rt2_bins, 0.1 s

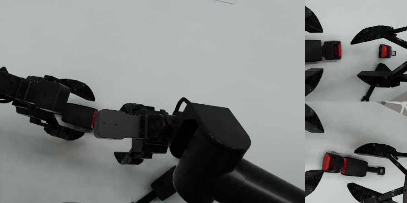R 213 90 68, -8 47 -88, 99 16 -1, 72. L 240 181 59, -4 -59 -81, -100 6 0, 71. Camera 160 9 970, 15 3 -99, 21 -98 0

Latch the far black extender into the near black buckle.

0 123 119 129 124 125 140 81 127 120 130 121 128 125 81
